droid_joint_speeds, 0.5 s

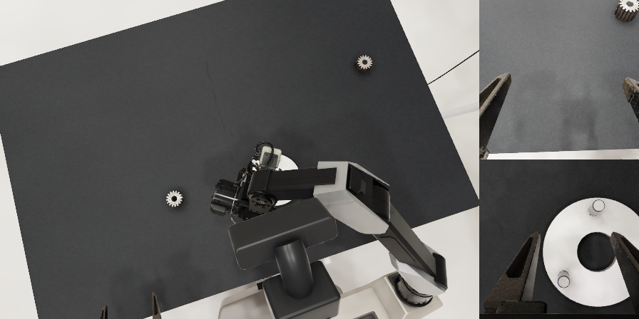R joints 56 121 -100 53 -63 88, 342 -70 75, 55 -35 -76, -54 -84 0, 64. L joints -1 1 -1 2 -2 2, 140 319 135, 87 -4 -50, -7 -100 -3, 97. Camera 228 36 930, 18 -6 -98, -31 -95 0

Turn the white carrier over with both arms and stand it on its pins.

[0.03, 0.14, -0.16, 0.14, -0.06, 0.14, 0.35, 0.00, 0.00, 0.00, 0.00, 0.00, 0.00, 0.00]
